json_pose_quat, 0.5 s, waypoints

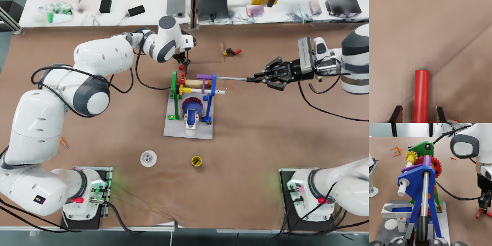R 379 -240 321, 9 87 -48, 100 -9 3, 16. L 668 61 35, 18 -15 -97, -66 -75 -1, 38. Camera -10 28 930, 33 2 -94, 0 -100 -3
{"right": {"position": [0.379, -0.240, 0.321], "rotation": [0.335, -0.631, -0.586, -0.383], "gripper": 0.016}, "left": {"position": [0.668, 0.061, 0.035], "rotation": [0.038, 0.930, -0.348, 0.112], "gripper": 0.038}}

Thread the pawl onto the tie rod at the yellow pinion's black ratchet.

{"right": {"rotation": [0.335, -0.631, -0.586, -0.382], "gripper": 0.000}, "left": {"position": [0.674, 0.055, 0.020], "rotation": [0.031, 0.929, -0.350, 0.119]}}
